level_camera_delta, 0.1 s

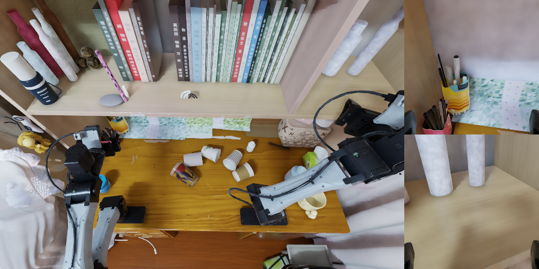R 440 378 329, 35 15 92, 93 4 -36, 90. L -376 612 395, -12 21 97, 99 0 13, 86. Camera 911, 1 84 54, 100 -1 0

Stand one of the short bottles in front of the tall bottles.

R541528459502528505501 L500500500500500500501
